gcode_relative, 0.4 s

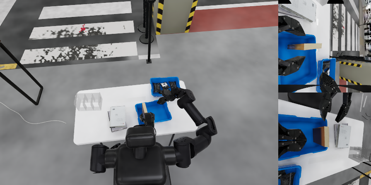R 500 -198 241, 8 54 -84, 99 4 12, 0. L 405 -76 220, 81 8 -58, 9 -100 -2, 68. Camera -168 0 1443, 55 -2 -84, -6 -100 -2

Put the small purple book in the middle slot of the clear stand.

T1 G91 G1 X-0.5 Y0.6 Z-0.5
T2 G91 G1 X1.0 Y-0.9 Z1.8 A-1.8 B-0.7 C0.8 S69.7
